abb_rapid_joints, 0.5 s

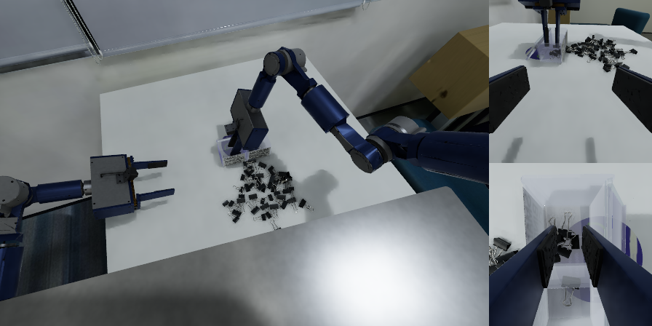R joints -47 91 67 -63 34 96 -67, 546 -87 42, 0 34 -94, 100 2 0, 25. L joints -94 -86 98 -103 -70 81 69, 464 124 85, 11 -93 -35, -99 -12 0, 86. Torso joints 495. Base. Head -14 58. Camera 117 -14 655, 51 -13 -85, -25 -97 0
T_ROB_R: MoveAbsJ [-46.9,90.6,66.7,-62.9,34.4,95.6,-66.8], vmax, fine, tool0;
T_ROB_R: g_MoveTo 24.5;
T_ROB_L: MoveAbsJ [-93.8,-86.0,98.2,-103.3,-70.0,81.2,68.9], vmax, fine, tool0;
T_ROB_L: g_MoveTo 86.0;
Set_torso [494.9];
Set_base [0.0,0.0,0.0];
Set_head [-14.1,58.0];

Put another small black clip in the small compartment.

T_ROB_R: MoveAbsJ [-43.7,90.6,67.4,-66.5,35.3,101.5,-64.5], vmax, fine, tool0;
T_ROB_R: g_MoveTo 24.2;
Set_base [0.0,0.1,0.0];
Set_head [-14.0,57.9];
